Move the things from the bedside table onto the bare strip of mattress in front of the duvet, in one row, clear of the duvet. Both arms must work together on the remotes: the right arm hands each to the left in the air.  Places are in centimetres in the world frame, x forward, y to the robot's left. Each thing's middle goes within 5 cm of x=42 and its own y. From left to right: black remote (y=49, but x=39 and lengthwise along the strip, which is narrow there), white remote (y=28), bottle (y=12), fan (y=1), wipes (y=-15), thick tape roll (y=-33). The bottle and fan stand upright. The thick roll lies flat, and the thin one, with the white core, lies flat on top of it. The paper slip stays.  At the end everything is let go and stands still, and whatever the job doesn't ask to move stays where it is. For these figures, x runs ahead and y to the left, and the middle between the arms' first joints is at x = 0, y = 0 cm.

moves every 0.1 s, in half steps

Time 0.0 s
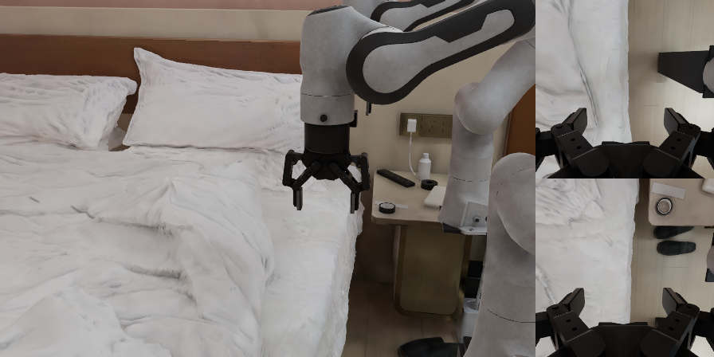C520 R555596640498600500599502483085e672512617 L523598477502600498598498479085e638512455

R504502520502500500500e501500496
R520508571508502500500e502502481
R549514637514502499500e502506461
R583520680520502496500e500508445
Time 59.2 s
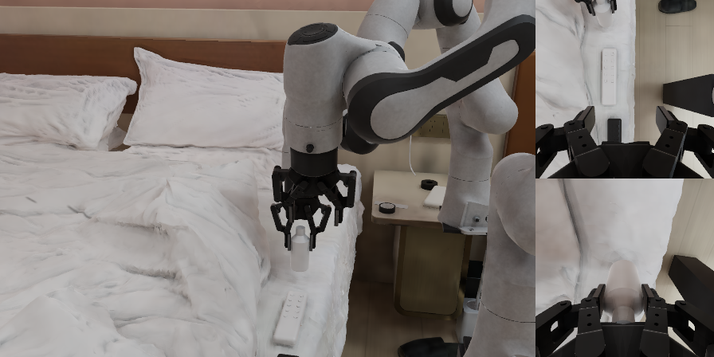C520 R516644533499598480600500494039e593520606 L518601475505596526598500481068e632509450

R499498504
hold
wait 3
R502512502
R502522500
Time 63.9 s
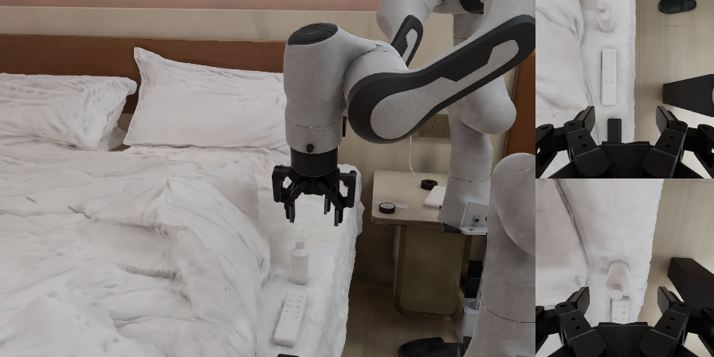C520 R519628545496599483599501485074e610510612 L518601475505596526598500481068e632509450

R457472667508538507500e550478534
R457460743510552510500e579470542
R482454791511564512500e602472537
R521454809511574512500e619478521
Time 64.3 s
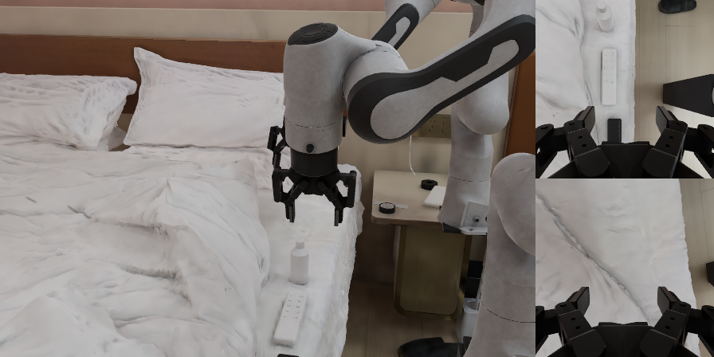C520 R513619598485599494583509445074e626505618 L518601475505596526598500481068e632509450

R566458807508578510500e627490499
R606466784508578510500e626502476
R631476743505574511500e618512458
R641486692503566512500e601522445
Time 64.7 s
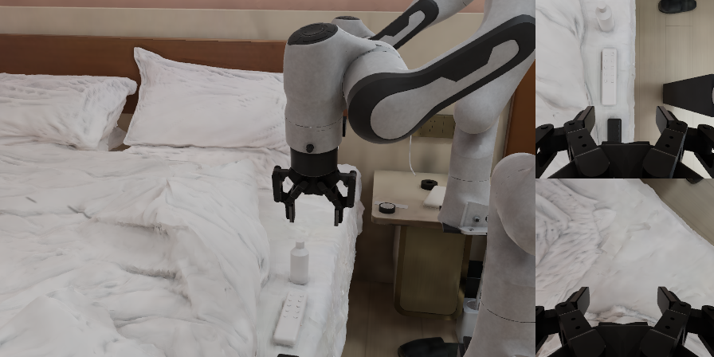C520 R536612656478597509538517409074e650506614 L518601475505596526598500481068e632509450

R629494641502556510500e577526442
R600498591500542508500e553524452
R557500545501524506500e528514471
R518500515500508502500e510504492
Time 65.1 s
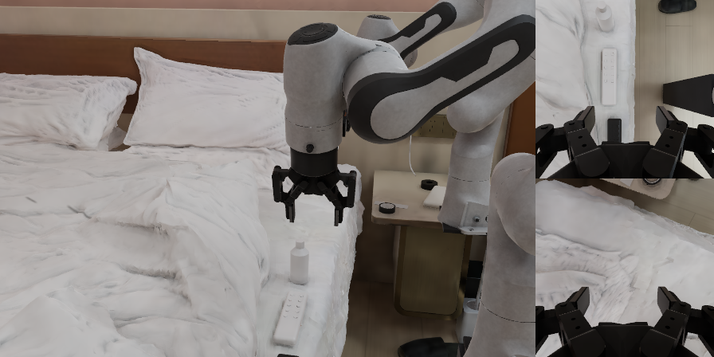C520 R554612673476596516512519403074e661510604 L518601475505596526598500481068e632509450

hold
R496500499
hold
hold
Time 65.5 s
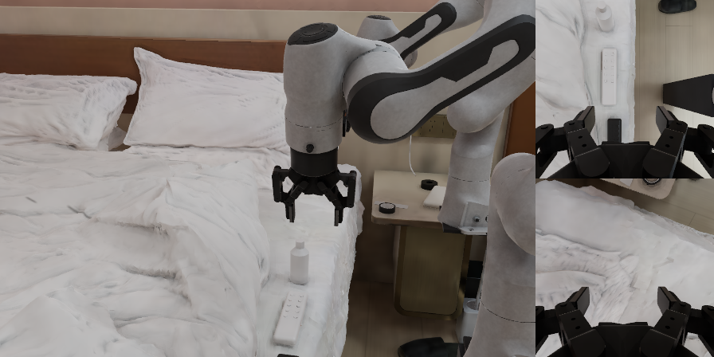C520 R554612673476596516511519403074e661510605 L518601475505596526598500481068e632509450

hold
hold
hold
R502502510498504500500e495498503
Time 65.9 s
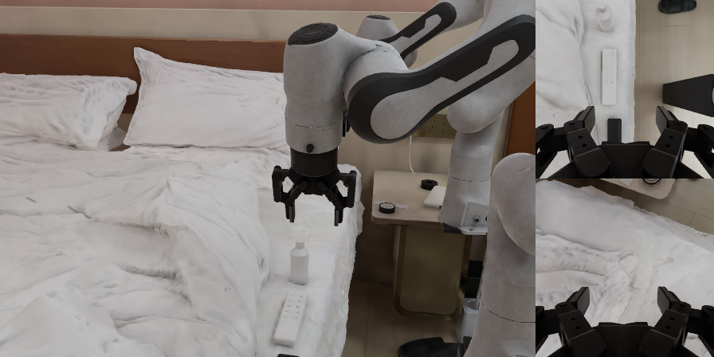C520 R554612673476596516511519402074e660509605 L518601475505596526598500481068e632509450

R513506540496514499500e477492507
R530514581493530497500e454484514
R551524622491544496500e432478525
R577532647489554496500e424478543
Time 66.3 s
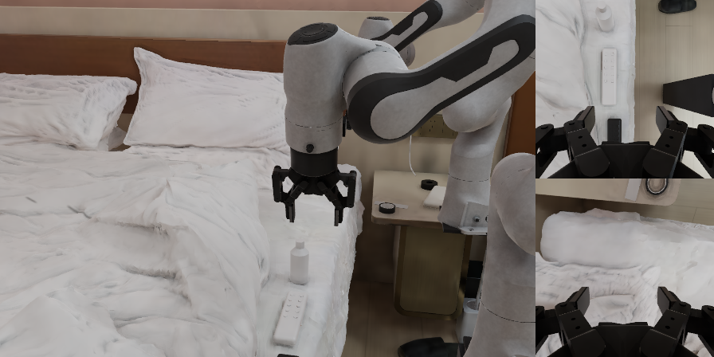C520 R562616692482597515484512402074e651507610 L518601475505596526598500481068e632509450

R608542665487562497500e421480560
R644550671487568497500e427486579
R675558662487574497500e441492595
R704566644487576497500e460500607
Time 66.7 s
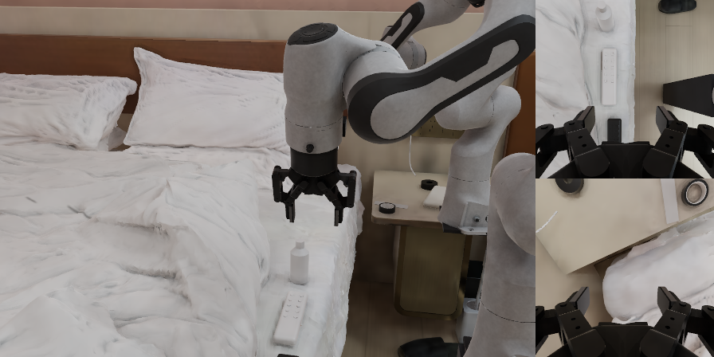C520 R596627726492599511435503424074e638504627 L518601475505596526598500481068e632509450

R726572616487574497500e481508611
R734574586487570497500e504516610
R729572552487566497500e520522598
R706564522489558496500e530524581
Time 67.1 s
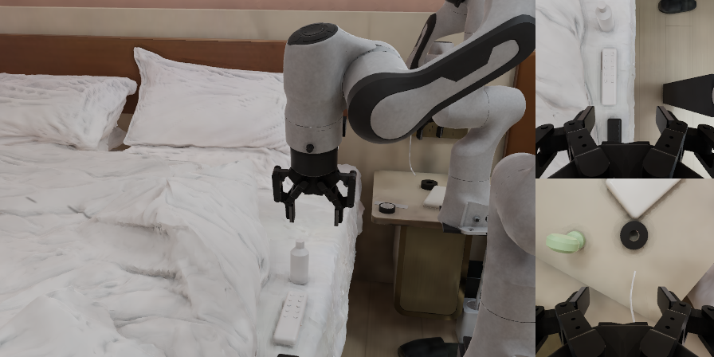C520 R646643741498600503406500467074e639507648 L518601475505596526598500481068e632509450

R672556501491546498500e537522564
R629542490493536497500e536518543
R574524494498520498500e522512524
R513506503e506504507
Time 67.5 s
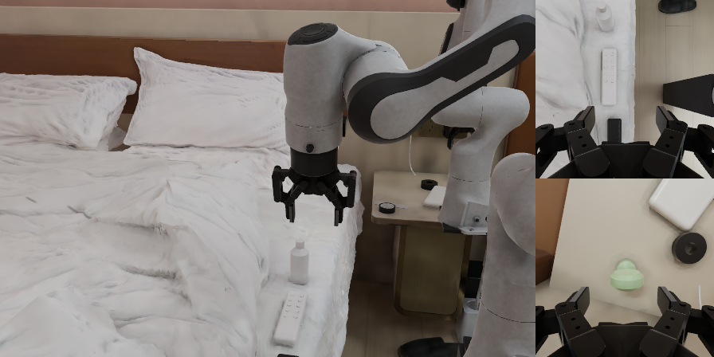C520 R670651740500600499401500489074e645511657 L518601475505596526598500481068e632509450

R490498502
R496498499
hold
hold
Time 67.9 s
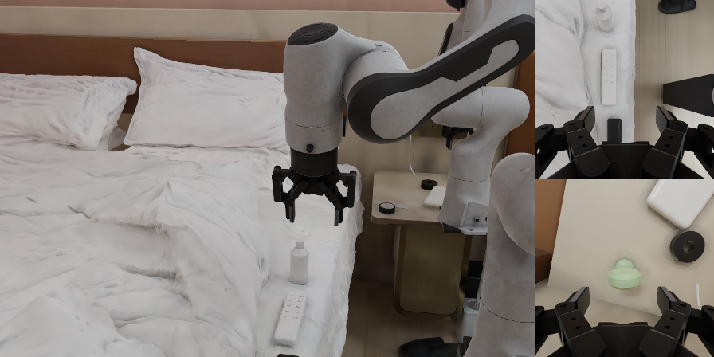C520 R670651740500600500401500489074e645511657 L518601475505596526598500481068e632509450

hold
hold
hold
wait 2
R498528500
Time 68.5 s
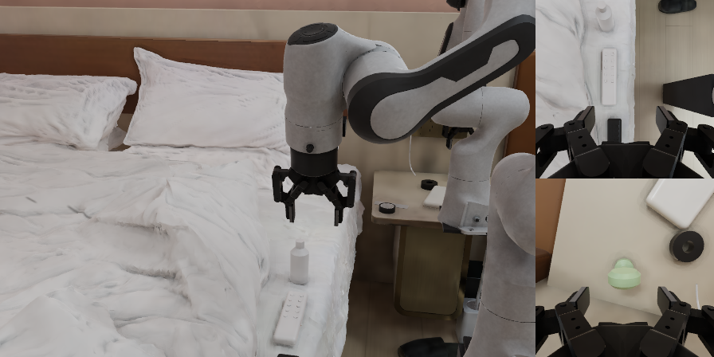C520 R669651740500600500401500489074e645511657 L518601475505596526598500481068e632509450

R498550500
R500548502
R501534504
R501522504
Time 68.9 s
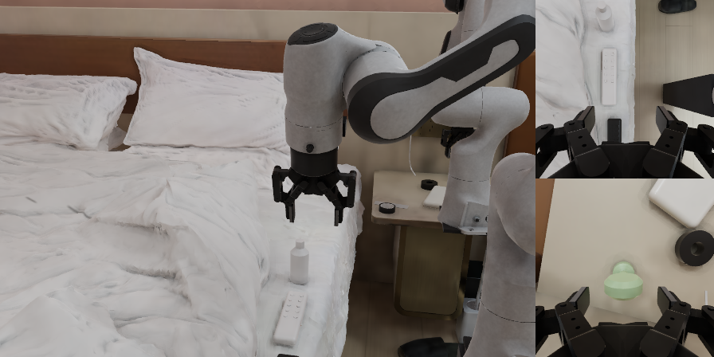C520 R669659740500600500401500489074e646514663 L518601475505596526598500481068e632509450

R500530502
R500532502500498500500
R501516504
R500510502
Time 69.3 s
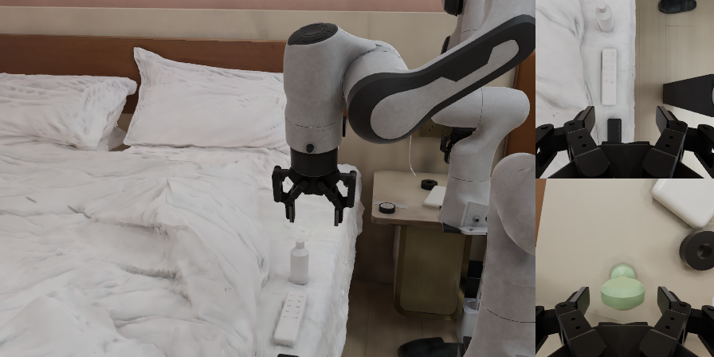C520 R669664740500600500401500488074e647516667 L518601475505596526598500481068e632509450

R500512502
R500518502
R501518504
R501514504
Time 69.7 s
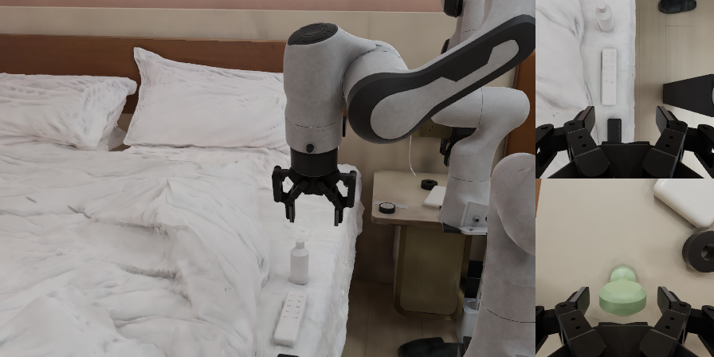C520 R669667740500600500401500488074e647517669 L518601475505596526598500481068e632509450

R500508502500500500460
R500502502500500500460
R500500502500500500460
R500500502500500500460
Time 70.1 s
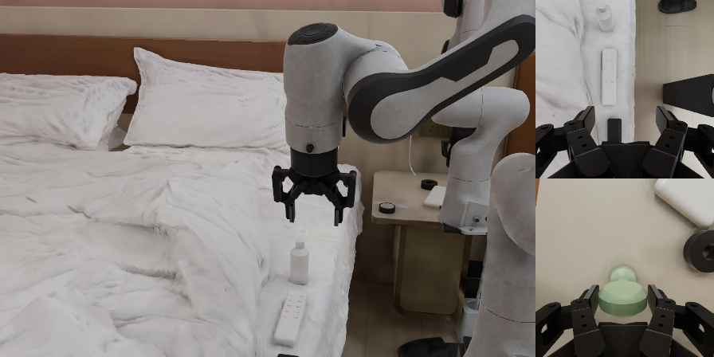C520 R669668740500600500401500488051e647518669 L518601475505596526598500481068e632509450

R500500502500500500460
R500502500498500500460
R500502500498500500460
R495474497500498500460
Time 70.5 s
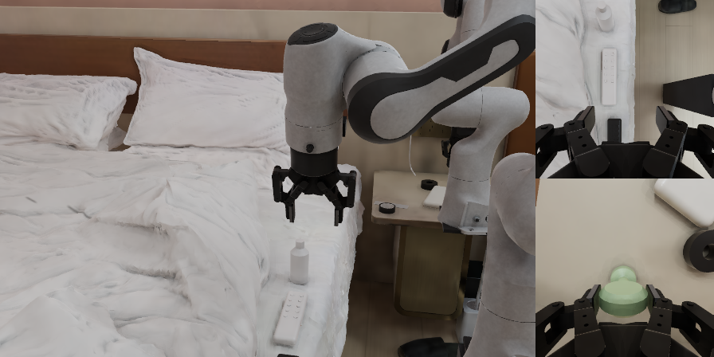C520 R669667740500600500401500488049e647517668 L518601475505596526598500481068e632509450

R492446493500496500490
R466422468500484500490
R445420445498472500490
R430428432498468500490
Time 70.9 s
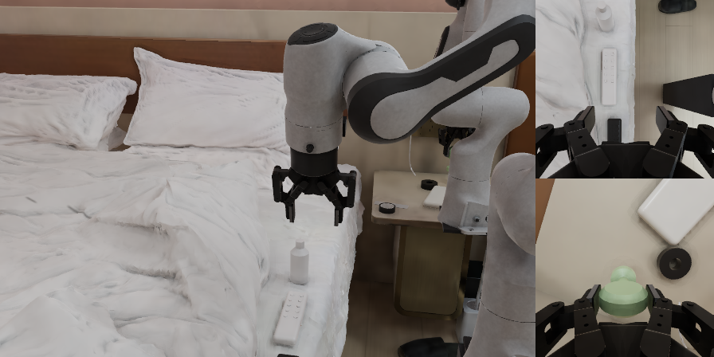C520 R661653733499600500404499473049e643510652 L518601475505596526598500481068e632509450

R432428435500470500490
R438426440500470500490
R437430436500470500490
R435430438498470500490
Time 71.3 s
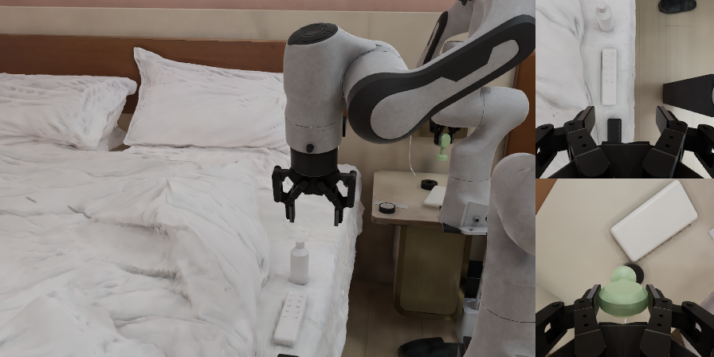C520 R647638721499600499413499451049e639504628 L518601475505596526598500481068e632509450

R435428438500468500490
R435428438500468500490
R435428437500470502490
R435430437498470502490
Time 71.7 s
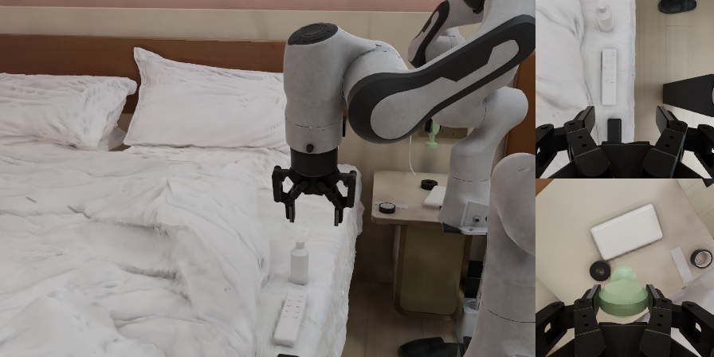C520 R633623708499600499427499432049e639507602 L518601475505596526598500481068e632509450

R436428440498470502490
R433430439498470500490
R433430439498470500490
R435430438498470500490
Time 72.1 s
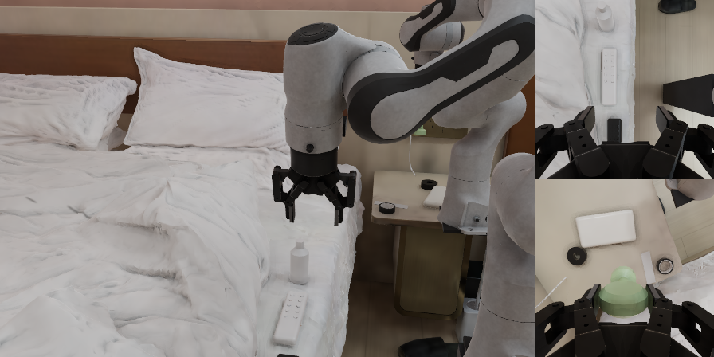C520 R619608696498600498445498416049e644515583 L518601475505596526598500481068e632509450

R435428438500470502490
R435428438500470502490
R435430438498470500490
R464458465498484500490
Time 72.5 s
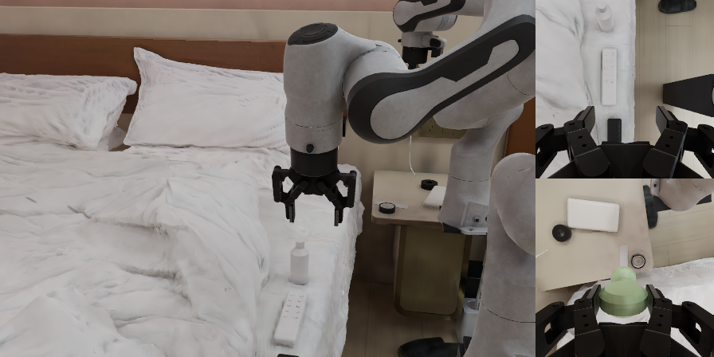C520 R606593684498600498465497407049e652523574 L518601475505596526598500481068e632509450

R492488492
R509508504
R502504502
hold
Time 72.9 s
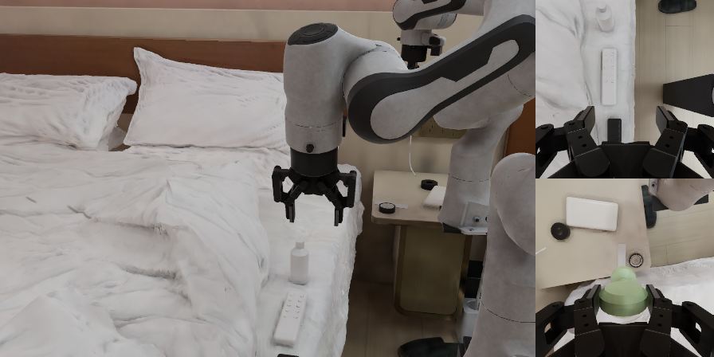C520 R606593684497600498465497406049e653523574 L518601475505596526598500481068e632509450

hold
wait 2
R494500501500494498490e502494508
R477502505501482496490e507484523
R447506510503464493490e512468546
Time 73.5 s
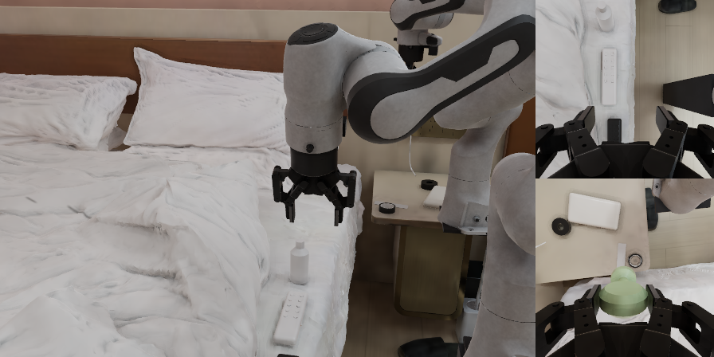C520 R602594684500600498475498403049e654521578 L518601475505596526598500481068e632509450

R414512509504446491490e514456571
R384518501504430489490e508448590
R356524487504418489490e495446606
R332534463504408491490e475448612
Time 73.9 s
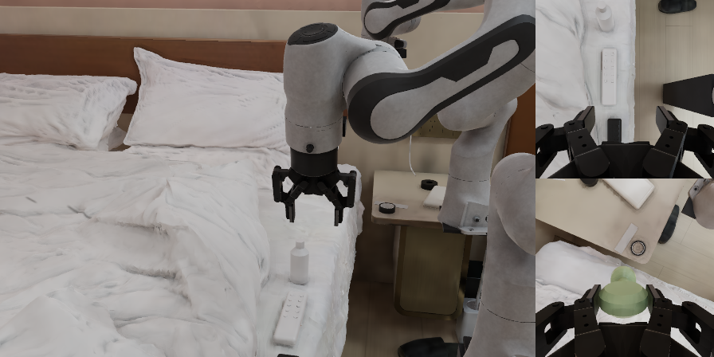C520 R575598681507600503531501405049e653511596 L518601475505596526598500481068e632509450

R314548428504398491490e455456612
R307560387503390493490e433466605
R310570343499386494490e410476594
R328578304497386497490e393488573
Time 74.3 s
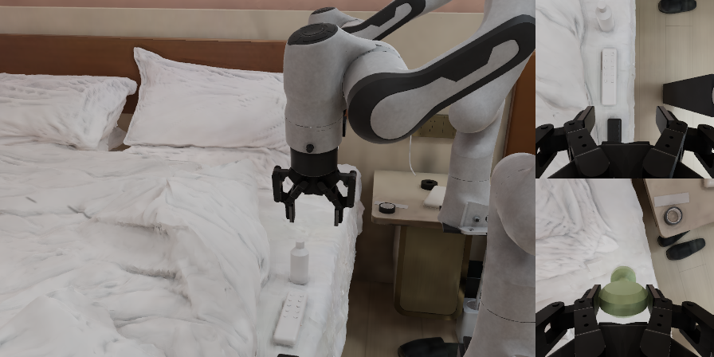C520 R535612652506599510592498462049e639505616 L518601475505596526598500481068e632509450

R358584271495390497490e384502548
R396588249493394497490e382512522
R435586242489400498490e387522500
R469582255489410498490e400528483
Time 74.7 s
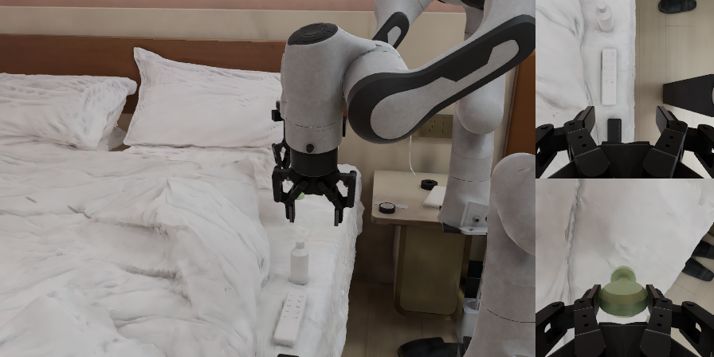C520 R517630597501600507591497540049e615507620 L518601475505596526598500481068e632509450

R499572283489424498490e416530473
R518560320491440498490e434528469
R521540371492456500490e458522476
R512520432494476501490e479512486
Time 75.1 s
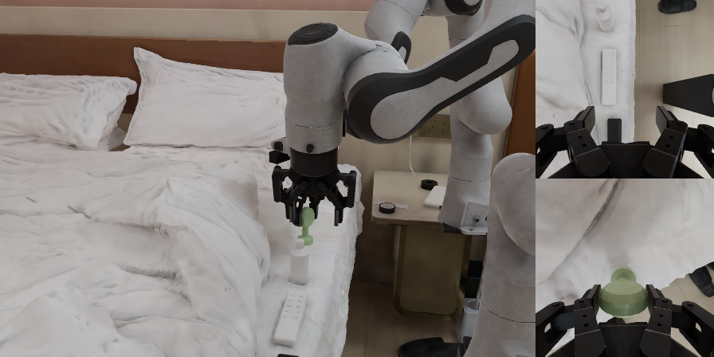C520 R521642561501600500568499573049e603513614 L518601475505596526598500481068e632509450

R500506482498492500490e493504495
R497500505
R497500505
hold
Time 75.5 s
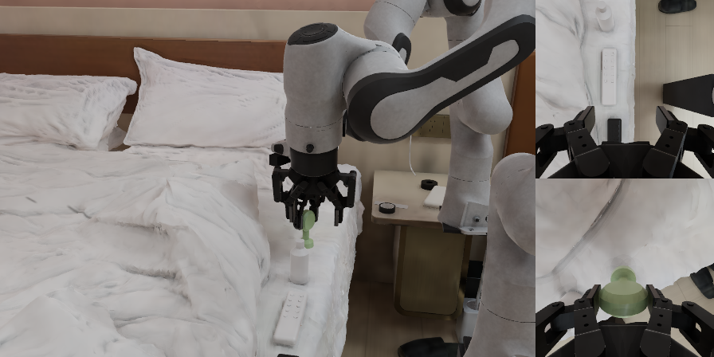C520 R521642560500600500566500575049e602513614 L518601475505596526598500481068e632509450

hold
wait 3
R500512500
R500522500
R498526500
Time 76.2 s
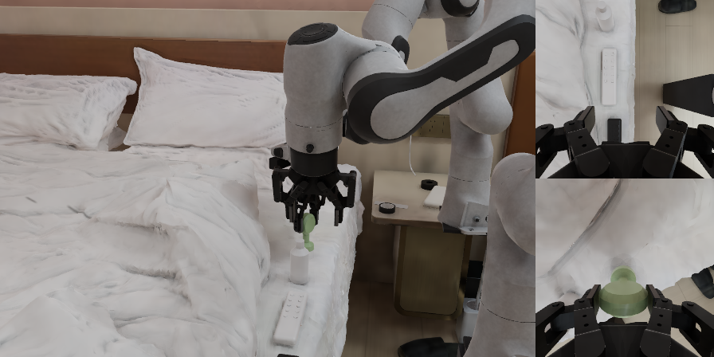C520 R521645560501600500566499575049e600514614 L518601475505596526598500481068e632509450

R498520502
R498512500
R500512500
R500514500
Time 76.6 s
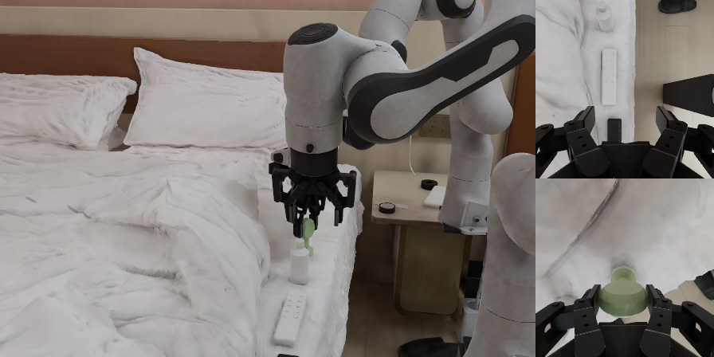C520 R521648561501600500566499575049e598515613 L518601475505596526598500481068e632509450

R500516500
R498514500
R500508500
hold
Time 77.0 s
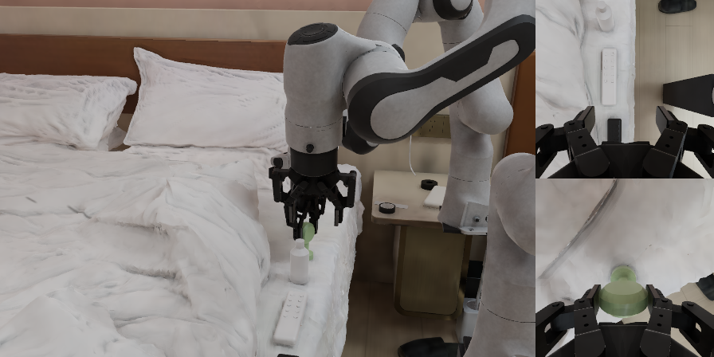C520 R521650561501600500566499575049e597516613 L518601475505596526598500481068e632509450

hold
hold
R498498500500500502518
R500498500500500502518
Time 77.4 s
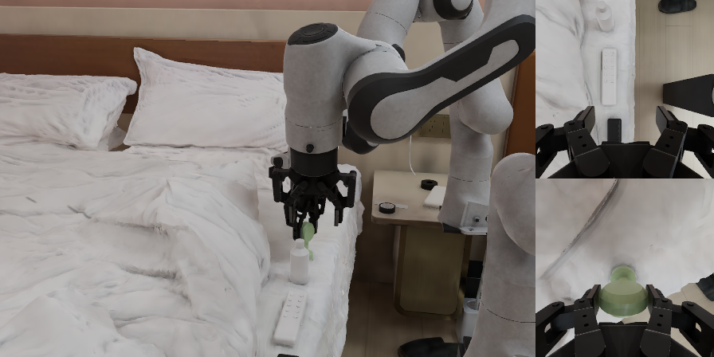C520 R520650560500600500566500575049e598515613 L518601475505596526598500481068e632509450

R500472502500500500518
R500444502500500500518
R514410517500506498511
R527402531502514498500
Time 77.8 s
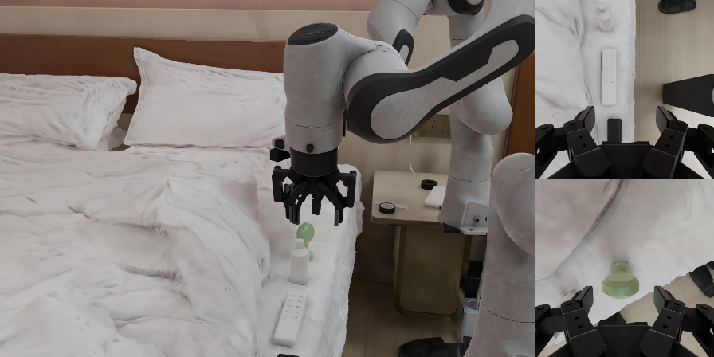C520 R522637563500600501569500572067e607511614 L518601475505596526598500481068e632509450

R543414556502522498500
R551426566502528498500
R557436573502530498500
R554432570502530498500
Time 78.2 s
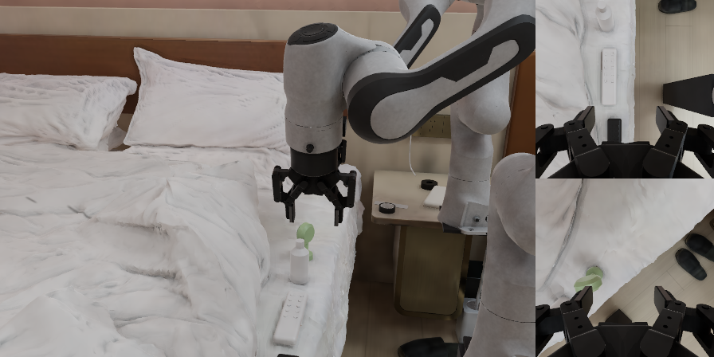C520 R532621577501600502583498556068e629505616 L518601475505596526598500481068e632509450

R554430568502530498505
R552430570502530498505
R553432572502530498505
R554432570502530498500
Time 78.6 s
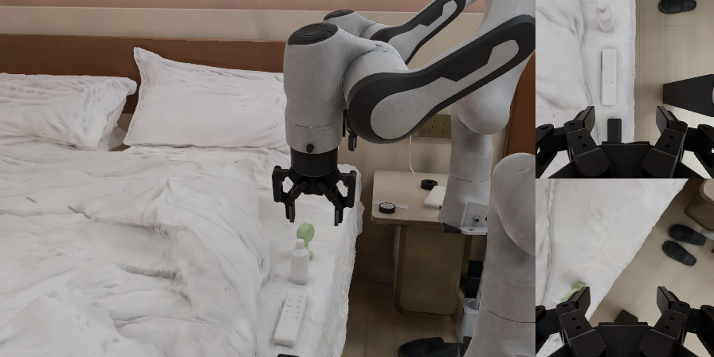C520 R542606592503600503594496535074e651506616 L518601475505596526598500481068e632509450

R552432570502532498500
R552430568502530498500
R552432568501530496500
R552432570502530498500
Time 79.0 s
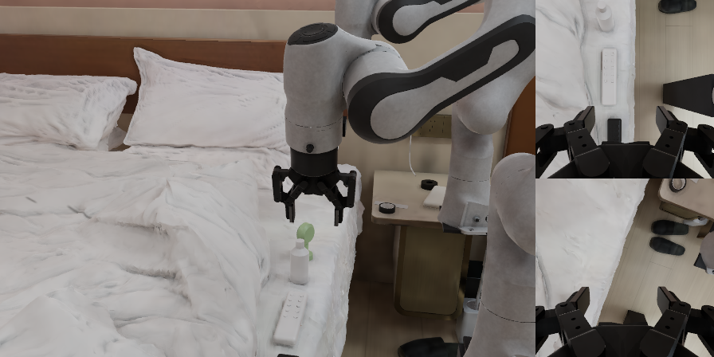C520 R553591607505600503599494512074e668510615 L518601475505596526598500481068e632509450

R551430573503530497506
R552428570503530497506
R531458538502516498500
R508490510
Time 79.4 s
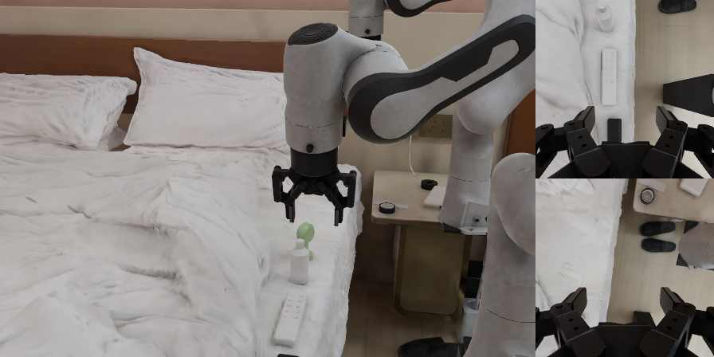C520 R562579618507600504600494495080e677515613 L518601475505596526598500481068e632509450

R495512495
R496506499
hold
hold
